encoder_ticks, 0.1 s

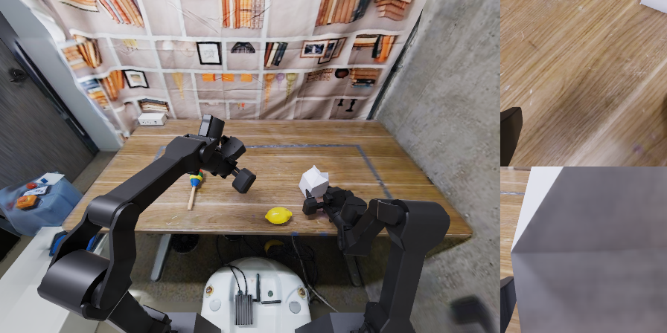R joints -4 125 32 82 -18 -2, 448 -232 46, 96 24 -17, 24 -97 -1, 86. L joints -17 99 85 -40 20 24, 410 63 190, 42 -49 -76, -74 -67 2, 86. Camera -3 30 641, 70 1 -72, 0 -100 -1
1997,3465,2408,2986,1841,2021,86,1857,3173,3014,1588,2278,2322,86

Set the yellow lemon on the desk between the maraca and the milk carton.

1989,3390,2372,2910,1842,2006,86,1857,3173,3014,1588,2278,2322,86
